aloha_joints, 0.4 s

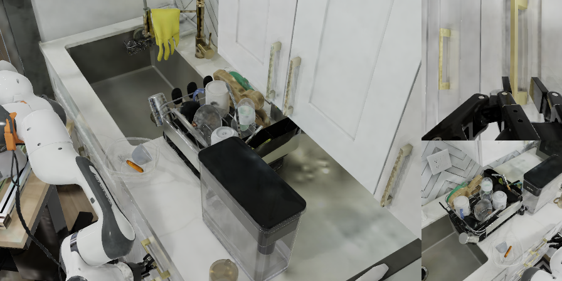R joints -36 65 -23 -59 61 91 -22, 581 -406 -112, 29 64 -71, 62 44 65, 24. Camera 807 -1160 1106, -5 73 -68, 100 8 1
[-0.624, 1.132, -0.397, -1.026, 1.057, 1.589, -0.380, 0.28]

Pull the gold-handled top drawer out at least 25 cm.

[-0.600, 1.128, -0.372, -1.079, 1.055, 1.646, -0.396, 0.28]
